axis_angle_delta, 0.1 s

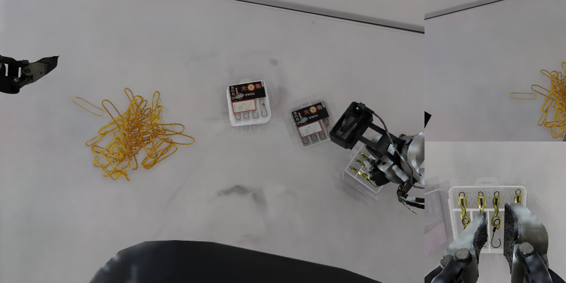R 425 -230 19, 14 27 -95, 89 -46 0, 14. L 458 340 233, 80 -24 -55, -28 -96 0, 120. Camera 175 6 1032, 23 4 -97, 17 -98 0

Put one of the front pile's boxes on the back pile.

right position: 0.1 0.0 1.9; rotation: 0.56 0.44 -0.70 0.1; gripper: 1.3
